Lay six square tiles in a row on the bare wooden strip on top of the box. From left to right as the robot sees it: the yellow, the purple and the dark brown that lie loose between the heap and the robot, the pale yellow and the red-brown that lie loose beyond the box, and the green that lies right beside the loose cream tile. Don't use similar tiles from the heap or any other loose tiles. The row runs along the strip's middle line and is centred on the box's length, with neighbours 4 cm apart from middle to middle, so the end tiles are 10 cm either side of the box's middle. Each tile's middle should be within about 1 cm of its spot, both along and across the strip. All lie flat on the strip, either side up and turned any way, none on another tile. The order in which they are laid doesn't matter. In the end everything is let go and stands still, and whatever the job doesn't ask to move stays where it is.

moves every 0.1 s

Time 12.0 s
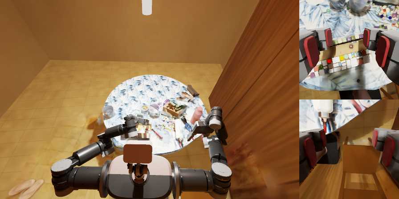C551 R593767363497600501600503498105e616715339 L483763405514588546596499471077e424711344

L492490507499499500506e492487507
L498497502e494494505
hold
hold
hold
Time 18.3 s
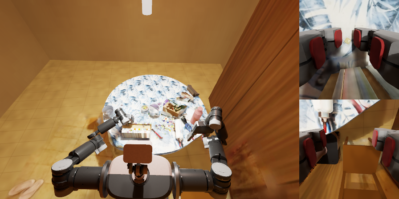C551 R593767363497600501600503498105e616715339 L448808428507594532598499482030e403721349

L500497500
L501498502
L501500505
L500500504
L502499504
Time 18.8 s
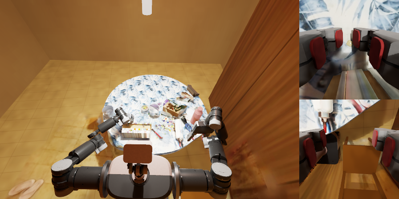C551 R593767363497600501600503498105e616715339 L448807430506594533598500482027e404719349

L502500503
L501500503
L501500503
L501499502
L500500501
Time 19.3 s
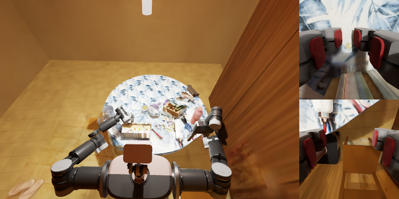C551 R593767363497600501600503498105e616715339 L448807431506594533598500482030e406716350

L500502500e502498500
L500502499
hold
L500501499
L499501498
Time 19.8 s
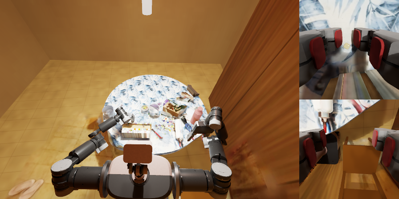C551 R593767363497600501600503498105e616715339 L449808431507594533598499482029e406717349

L499502498
L499501499
L499501499
L499501498
L499501498
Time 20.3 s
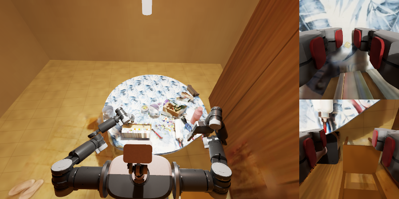C551 R593767363497600501600503498105e616715339 L449808430507594533598500481029e405718349

hold
L499501499
hold
hold
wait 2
L500500498
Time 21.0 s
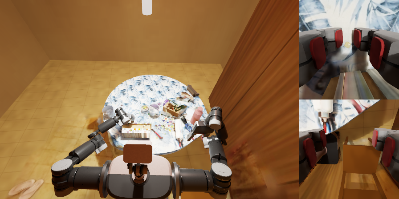C551 R593767363497600501600503498105e616715339 L449808430507594533598499481029e404719349

L500500497
L499500497
L499500497
L500502499500500500486
L500503500500500500486
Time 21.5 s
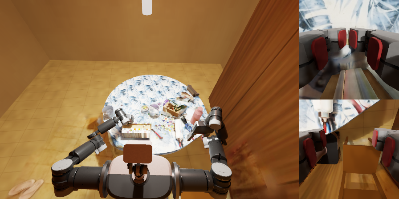C551 R593767363497600501600503498105e616715339 L448808429507594533598500481014e404721349

hold
hold
L499500500500495500500
L499500500500489500500
L499500500499488500500
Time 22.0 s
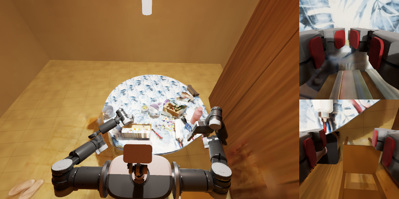C551 R593767363497600501600503498105e616715339 L448808429504594533600499490014e405720349

L499500500499489501500
L499500500500489501500
L500500500500489500500e511494498
L500500499500489500500
L499500499500489500500e512490498
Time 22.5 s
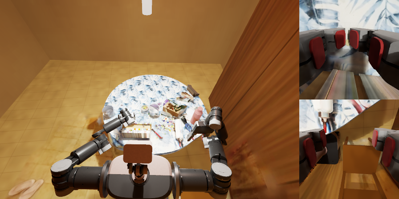C551 R593767363497600501600503498105e616715339 L447808430496594533599500512014e413714348

L500498499500494500516
L500496499500499500516
L500498500500500500507
hold
L500498502500505500500
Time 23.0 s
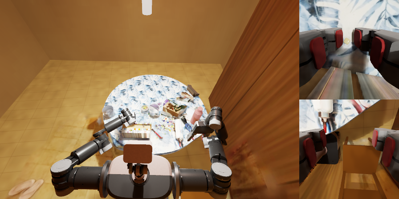C551 R593767363497600501600503498105e616715339 L447808429495594533599500516028e415713348

L500497504500510500500
L500499503500510500500
L501500501500510500500
L501500500500511500500
L501500500500511500500
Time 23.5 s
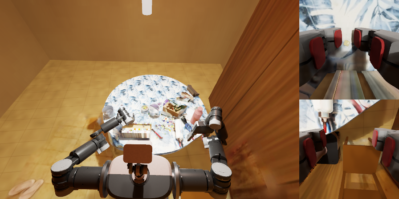C551 R593767363497600501600503498105e616715339 L448807430501594533600500495031e409716349

L501501500500511500500
L501500500500511500500
L500500500500505500500
hold
hold
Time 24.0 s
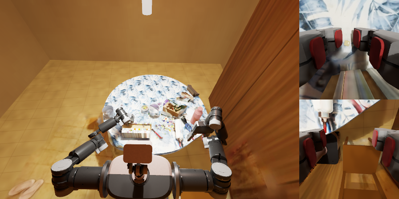C551 R593767363497600501600503498105e616715339 L448807430505594533599500484029e405718349

hold
hold
hold
hold
L500501499
hold
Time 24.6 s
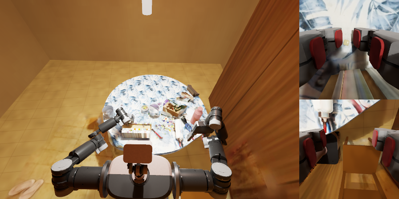C551 R593767363497600501600503498105e616715339 L448807429505594533599500484029e405718349

L500502499
L500502499
L500502499
hold
L500501499
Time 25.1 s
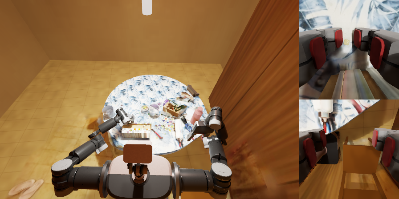C551 R593767363497600501600503498105e616715339 L448808429505594533599500484030e405719349

hold
hold
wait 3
L498500499
L497500499
L498500500
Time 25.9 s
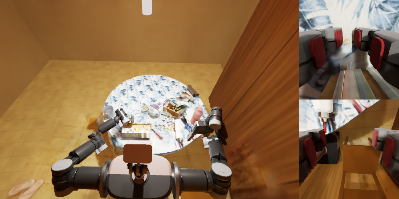C551 R593767363497600501600503498105e616715339 L448808429505594533599500484030e404720349

L498500500
L498502500500500500484
L499503500500500500484
L500502500
hold
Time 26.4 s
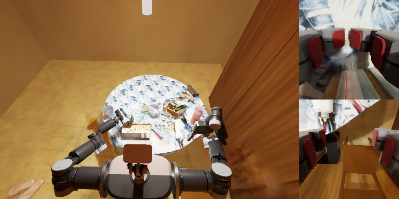C551 R593767363497600501600503498105e616715339 L447809429505594533599500484012e404720349

L500497500
L500494500
L499493500
L500492500
L500489500
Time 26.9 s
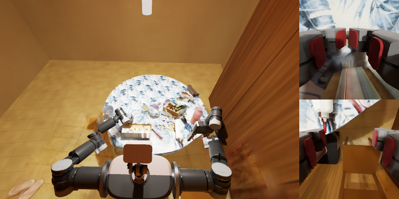C551 R593767363497600501600503498105e616715339 L447806428505594532599501484012e404719349

L500487500
L501480500501501499500
L501475500
L503471499502501500500
L506466496502502500500
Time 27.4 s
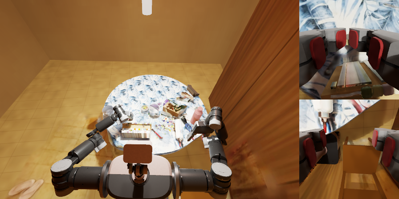C551 R593767363497600501600503498105e616715339 L447795428506594534599500483012e403716350

L509467493502502499500
L511468492502502499500
L514471489502502500500
L516472487503501500500
L516478487
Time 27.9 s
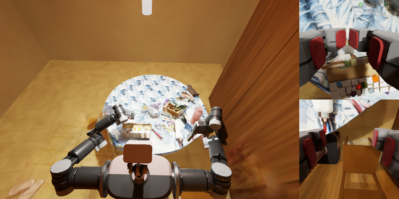C551 R593767363497600501600503498105e616715339 L453778422507593537598500480012e405712351

L516483488502502499500
L509491493
L503498499
hold
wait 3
L509502490502500502500e508507497
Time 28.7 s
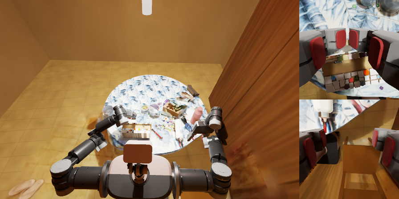C551 R593767363497600501600503498105e616715339 L457774418508592539598500479012e408713350

L532502468506500502500e525522487
L554496451510501498500e536530479
L548492457508502496500e529523481
L522496480503501497500e513509491
L504499496
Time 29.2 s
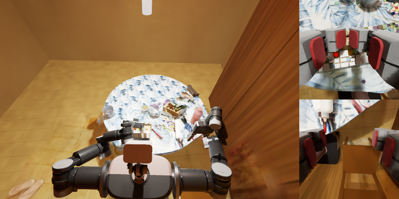C551 R593767363497600501600503498105e616715339 L475772402511586549598500478012e419722343

hold
hold
hold
L500503500
L501504500
L501504500
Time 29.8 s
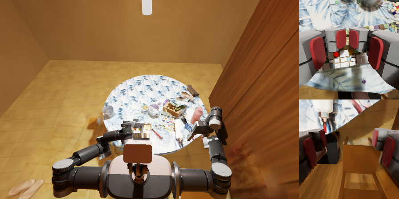C551 R593767363497600501600503498105e616715339 L475773402511586549598499479012e418723343

L501504501
L500504501
L500503500
L500502500
L500502500
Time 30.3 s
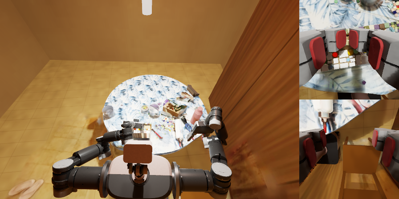C551 R593767363497600501600503498105e616715339 L475774402511586549598499479012e418723343

L500503500
L500503500
L500502500
L500502500
L500503500
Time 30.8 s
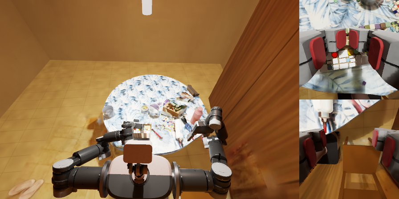C551 R593767363497600501600503498105e616715339 L475775402511586549598499479012e418724343

L500503500
L500502500
L500502500e504503496
L500502500e504504496
L501502499
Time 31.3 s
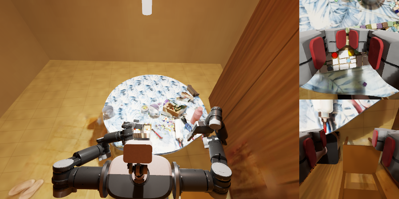C551 R593767363497600501600503498105e616715339 L475777402511586549598499479012e418726342

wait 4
L498501500
L497502499
L498502499
L499502500
hold
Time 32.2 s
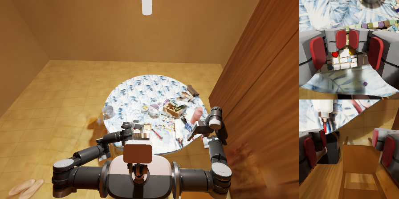C551 R593767363497600501600503498105e616715339 L474778402511586549598499479012e418727341

hold
L500500500500500501510
L500500500500500500510
hold
hold
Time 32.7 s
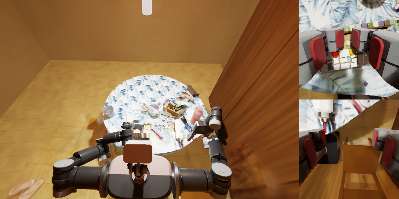C551 R593767363497600501600503498106e616715339 L474778402511586549598499479021e418726342

L500495500
L500491500
L501486500
L501482500
L501482500500502500540
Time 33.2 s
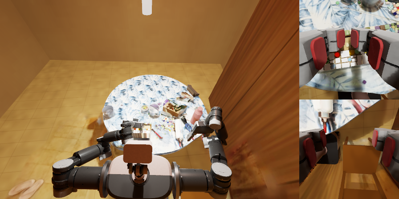C551 R593767363497600501600503498106e616715339 L474772402511586549598500479035e419723342

L501485498500503501540
L502488495499503501530
L504490493499503500519
L502494496500502500505
hold
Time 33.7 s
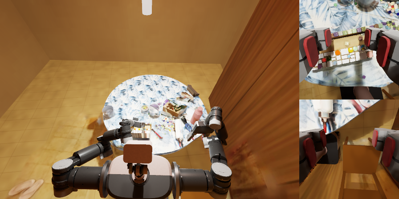C551 R593767363497600501600503498106e616715339 L475767400512587548597501474078e421720343

hold
hold
hold
hold
hold
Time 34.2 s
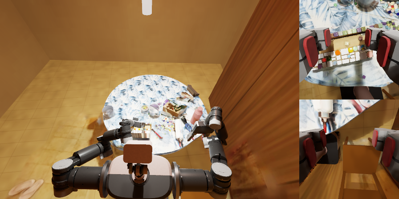C551 R593767363497600501600503498106e616715339 L475767400512587548597501474079e421719343

hold
hold
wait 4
L502502496499502500500e500503499
L508507485498510501500e500507497
L515512472497518502500e499512495
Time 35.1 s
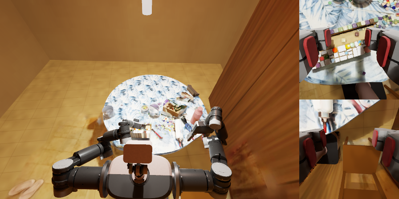C551 R593767363497600501600503498106e616715339 L478768395517588545593501463079e421722342

L518515462495524503500e500515493
L519515457495527502500e501516492
L518513456496527501500e500518491
L516510459498525500500e500516491
L512506467499520499500e500513493
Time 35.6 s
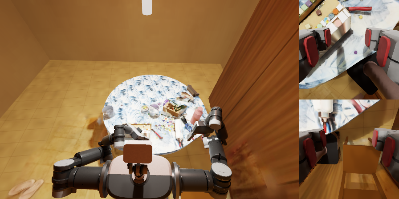C551 R593767363497600501600503498106e616715339 L486775373532591527564501423079e421729338

L507503480499512500500e501507496
L502502493499504500500e501502498
hold
hold
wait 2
L502506499e501506496
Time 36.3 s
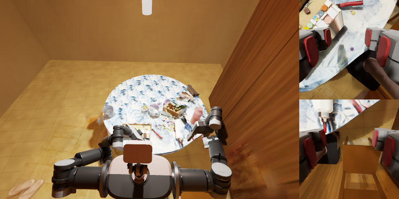C551 R593767363497600501600503498106e616715339 L487776369533591524559500419079e421733335

L507521498499501499500e502519485
L510539495499503498500e503533472
L507552490499503499500e503540461
L503554486499503501500e504537456
L500546485499503502500e504527460
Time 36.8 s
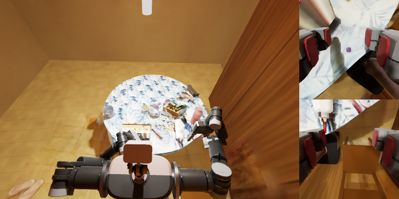C551 R593767363497600501600503498106e616715339 L490796367535591522554500416079e422747321

L499529488e503516473
L499512494e501506489
L500502499
hold
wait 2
L498503501501500500460
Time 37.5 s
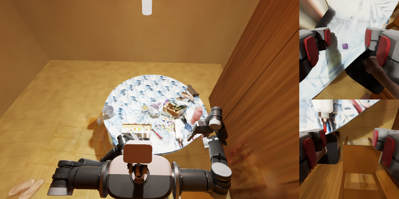C551 R593767363497600501600503498106e616715339 L490803364535591521553500415062e422751315

L497505502501499500460
L497505501500499501485
L497504501499499501491e491501508
L498503501500499500506e489501509
L498503502
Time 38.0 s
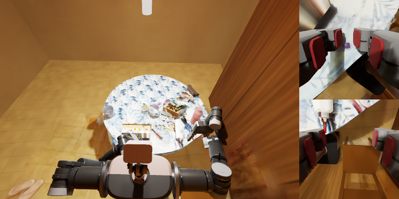C551 R593767363497600501600503498106e616715339 L489805365534591522554500416028e419752316

L499504500500498500500
hold
L501502499
L500503500
L500502500e494500505
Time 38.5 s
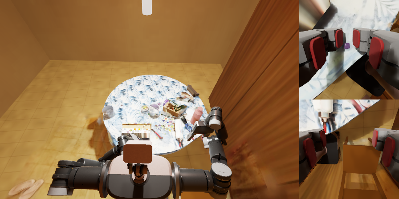C551 R593767363497600501600503498106e616715339 L489807364534591523556500417027e418753316

L499502499e494500505
L498502500
L499502499
L498501499
L498501499
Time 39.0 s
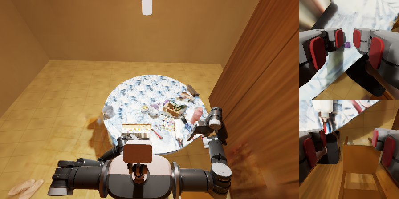C551 R593767363497600501600503498106e616715339 L488807364534591523556500417027e417754316

L498501499
L498501499
hold
L499501499
L498501499
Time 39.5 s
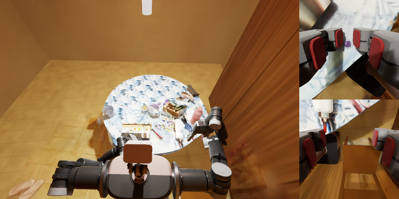C551 R593767363497600501600503498106e616715339 L488807364534591523556500417027e416754316

L498501499
hold
L498501499
L498501498
hold
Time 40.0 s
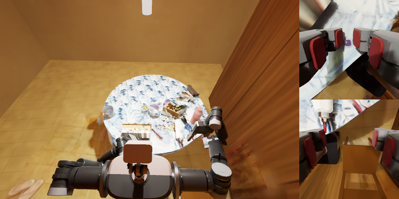C551 R593767363497600501600503498106e616715339 L487807364534591524555501417027e416755315

hold
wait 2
L500500500
L500499500
L500501499500500500488
L500503500500500500488
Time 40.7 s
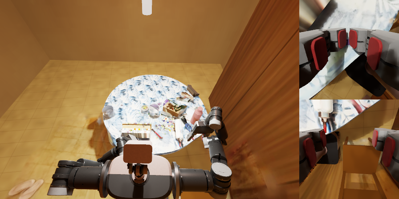C551 R593767363497600501600503498106e616715339 L487808363534591523556500417013e416755315

hold
hold
L500497500
L500494499
L500493499
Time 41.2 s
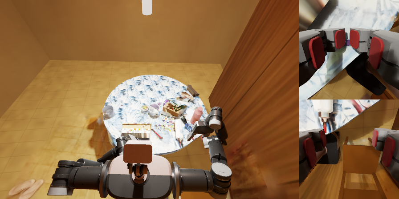C551 R593767363497600501600503498106e616715339 L486808363533591523556501417013e417754315

L500492500
L500489500
L501486500
L501479501
L501473501e507485517
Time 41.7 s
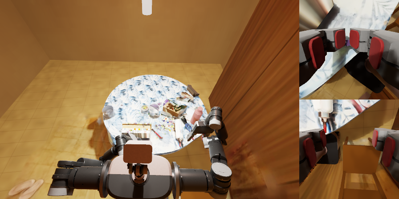C551 R593767363497600501600503498106e616715339 L486799363533592523556501417013e420750318

L501466501e508480521
L500461502
Re500500500 L502477501e505485514
Re500500500 L502494500e493495512
L499483501
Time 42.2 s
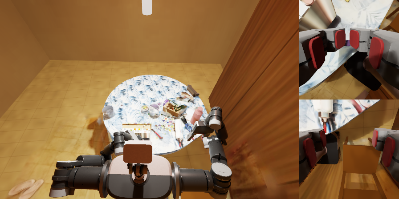C551 R593767363497600501600503498106e616715339 L486787363533592523556501417013e423742326

Re500500500 L499483501e502487512
L502477501
Re500500500 L499483501e500485513
L502481500e499484514
Re500500500 L498488501e498488510
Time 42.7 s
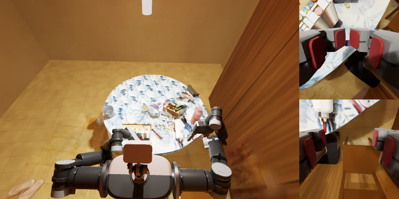C551 R593767363497600501600503498106e616715339 L486778363533592523555501417013e424735332

L501484501
L500488501
L502496501e498496504
Le496499503
hold
